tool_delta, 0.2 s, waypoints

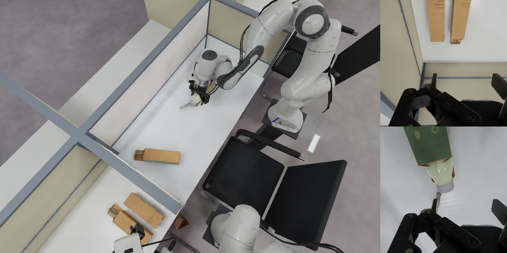R 44 1058 585, -14 98 -15, 65 -2 -76, 87. L -229 769 -124, -40 88 25, -55 -2 -84, 88. Camera 1166, 0 93 36, 100 0 0

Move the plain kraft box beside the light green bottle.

R465504503506501511501 L500500500500500500501
